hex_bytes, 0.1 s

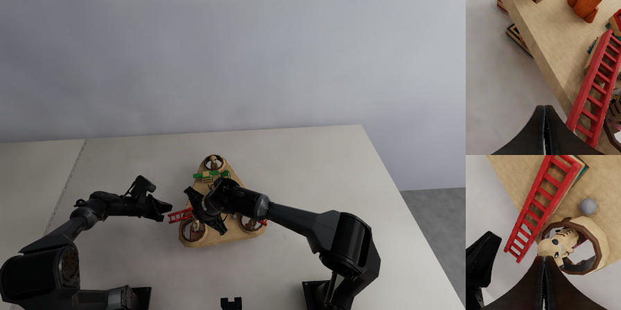R -123 689 309, -43 88 22, 64 47 -61, 0. L -240 745 362, 65 70 31, 68 -35 -64, 0. Camera 887, -2 79 62, 100 3 0

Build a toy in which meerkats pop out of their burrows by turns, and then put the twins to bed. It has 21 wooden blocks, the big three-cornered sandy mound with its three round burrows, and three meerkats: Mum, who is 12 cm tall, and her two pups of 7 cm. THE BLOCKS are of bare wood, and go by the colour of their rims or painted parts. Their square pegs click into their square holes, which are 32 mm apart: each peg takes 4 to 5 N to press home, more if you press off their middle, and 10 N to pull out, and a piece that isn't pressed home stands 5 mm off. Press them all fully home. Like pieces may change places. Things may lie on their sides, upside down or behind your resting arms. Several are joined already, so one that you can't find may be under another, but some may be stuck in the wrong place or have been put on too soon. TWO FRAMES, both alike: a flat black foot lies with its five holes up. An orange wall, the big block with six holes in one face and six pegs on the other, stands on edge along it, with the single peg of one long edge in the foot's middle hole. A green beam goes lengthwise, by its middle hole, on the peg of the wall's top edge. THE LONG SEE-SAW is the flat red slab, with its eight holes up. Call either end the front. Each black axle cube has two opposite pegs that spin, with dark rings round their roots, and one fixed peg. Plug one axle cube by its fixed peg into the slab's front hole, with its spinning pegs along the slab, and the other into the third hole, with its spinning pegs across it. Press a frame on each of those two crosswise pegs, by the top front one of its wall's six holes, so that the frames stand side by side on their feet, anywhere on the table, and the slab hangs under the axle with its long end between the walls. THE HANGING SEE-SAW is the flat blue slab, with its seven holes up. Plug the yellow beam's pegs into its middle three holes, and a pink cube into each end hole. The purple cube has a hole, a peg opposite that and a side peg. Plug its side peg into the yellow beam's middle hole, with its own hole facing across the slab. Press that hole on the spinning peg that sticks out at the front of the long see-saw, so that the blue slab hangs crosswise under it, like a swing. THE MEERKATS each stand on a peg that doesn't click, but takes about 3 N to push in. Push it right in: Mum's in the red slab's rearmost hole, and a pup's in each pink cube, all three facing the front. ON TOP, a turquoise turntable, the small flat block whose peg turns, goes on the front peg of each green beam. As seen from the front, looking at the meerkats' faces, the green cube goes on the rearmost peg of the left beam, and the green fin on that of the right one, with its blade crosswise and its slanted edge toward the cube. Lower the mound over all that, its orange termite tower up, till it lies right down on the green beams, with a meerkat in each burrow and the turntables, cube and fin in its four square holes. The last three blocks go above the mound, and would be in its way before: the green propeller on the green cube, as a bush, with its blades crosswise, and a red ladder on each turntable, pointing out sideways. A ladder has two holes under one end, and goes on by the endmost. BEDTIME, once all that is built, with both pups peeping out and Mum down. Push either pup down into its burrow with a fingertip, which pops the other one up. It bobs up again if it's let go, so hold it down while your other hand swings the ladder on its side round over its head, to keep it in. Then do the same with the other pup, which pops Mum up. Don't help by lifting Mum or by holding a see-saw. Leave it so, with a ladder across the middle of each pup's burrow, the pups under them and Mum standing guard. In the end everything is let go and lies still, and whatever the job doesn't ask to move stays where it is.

80880A834800800800FFF7EB8227FC80A8007F6FFF
